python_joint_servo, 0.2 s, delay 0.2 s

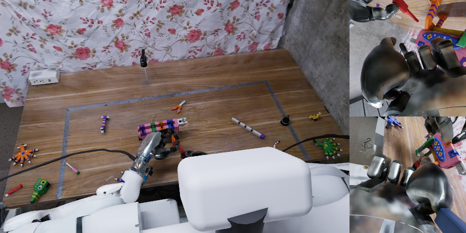R joints -40 -66 -64 -131 113 3 -41, 404 -1 63, 58 81 1, -1 -1 100, 11, tips 4 -161 235, 4 -180 236, 9 -149 145, 31 -152 139, 49 -153 126. L joints 37 64 73 -113 3 -10 45, 424 14 141, 16 -93 -33, 98 11 15, 14, tips -30 159 223, -29 181 220, -17 158 128, 3 162 122, 21 171 111. Camera -174 120 1060, 61 -9 -78, -15 -99 0
right.servo_j([-0.699, -1.144, -1.120, -2.295, 1.971, 0.055, -0.711])
right.gripper.move(0.011)
right.move_thumb(0.004, -0.161, 0.235)
right.move_index(0.004, -0.180, 0.236)
right.move_middle(0.009, -0.149, 0.145)
right.move_ring(0.031, -0.152, 0.139)
right.move_little(0.049, -0.153, 0.126)
left.servo_j([0.650, 1.123, 1.281, -1.980, 0.046, -0.178, 0.788])
left.gripper.move(0.014)
left.move_thumb(-0.030, 0.159, 0.223)
left.move_index(-0.029, 0.181, 0.220)
left.move_middle(-0.017, 0.158, 0.128)
left.move_ring(0.003, 0.162, 0.122)
left.move_little(0.021, 0.171, 0.111)

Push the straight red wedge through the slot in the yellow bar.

right.servo_j([-0.698, -1.143, -1.120, -2.291, 1.971, 0.054, -0.710])
right.gripper.move(0.000)
right.move_index(0.005, -0.180, 0.236)
left.servo_j([0.712, 1.119, 1.234, -1.917, 0.187, -0.216, 0.827])
left.gripper.move(0.017)
